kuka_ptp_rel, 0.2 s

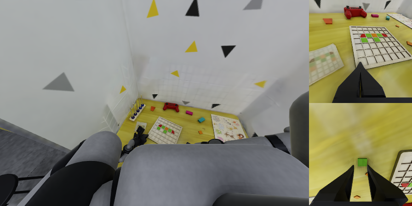R joints -39 65 -102 -121 -58 20 -47, 207 -164 24, 0 -1 -100, 58 82 0, 34. L joints 33 63 -18 -123 24 -2 -12, 339 115 21, 59 -64 -49, -67 -73 14, 0. Torso joints 678. Base. Camera 63 61 664, 69 0 -72, 0 -100 0

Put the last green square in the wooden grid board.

R: PTP_REL {A1 0.05, A2 -0.09, A3 0.14, A4 0.04, A5 0.00, A6 0.00, A7 0.10}
R: GRIP(36.0)
